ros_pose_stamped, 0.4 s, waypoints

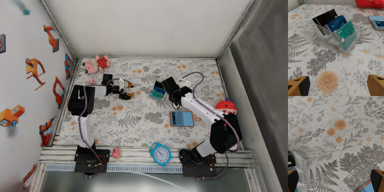R 351 -213 149, 58 -34 -74, -55 -83 -5, 87. L 411 88 64, 9 -96 -27, -100 -10 2, 66. Camera -118 -12 946, 48 2 -87, 2 -100 -1
right_pose: {position: {x: 0.3513, y: -0.2130, z: 0.1490}, orientation: {x: 0.889, y: -0.277, z: 0.354, w: 0.083}}
right_gripper: {position: 0.0870}
left_pose: {position: {x: 0.4108, y: 0.0876, z: 0.0641}, orientation: {x: 0.592, y: -0.531, z: 0.445, w: 0.412}}
left_gripper: {position: 0.0657}

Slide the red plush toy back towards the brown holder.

right_pose: {position: {x: 0.2360, y: -0.3516, z: 0.1260}, orientation: {x: 0.889, y: -0.392, z: 0.216, w: 0.098}}
right_gripper: {position: 0.0830}
left_pose: {position: {x: 0.4107, y: 0.0876, z: 0.0641}, orientation: {x: 0.592, y: -0.531, z: 0.445, w: 0.412}}
left_gripper: {position: 0.0662}
